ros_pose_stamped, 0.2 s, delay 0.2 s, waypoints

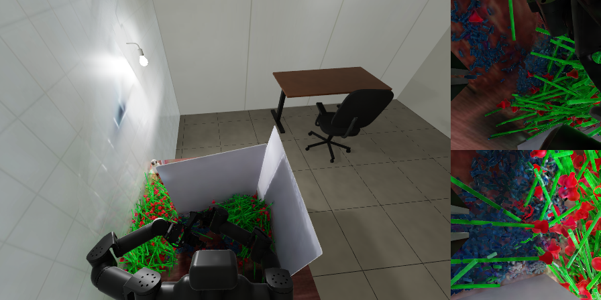R 436 156 76, 7 50 -86, 99 5 11, 21. L 274 100 186, -4 -60 -80, -45 -70 55, 3. Camera -60 -59 1338, 69 3 -73, 2 -100 -2
right_pose: {position: {x: 0.4358, y: 0.1563, z: 0.0765}, orientation: {x: -0.654, y: -0.709, z: -0.215, w: 0.153}}
right_gripper: {position: 0.0212}
left_pose: {position: {x: 0.2745, y: 0.1001, z: 0.1859}, orientation: {x: 0.920, y: -0.228, z: 0.056, w: 0.314}}
left_gripper: {position: 0.0033}

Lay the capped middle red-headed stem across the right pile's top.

right_pose: {position: {x: 0.4358, y: 0.1563, z: 0.0705}, orientation: {x: -0.660, y: -0.703, z: -0.218, w: 0.152}}
right_gripper: {position: 0.0222}
left_pose: {position: {x: 0.2747, y: 0.1008, z: 0.1854}, orientation: {x: 0.920, y: -0.227, z: 0.056, w: 0.314}}
left_gripper: {position: 0.0000}
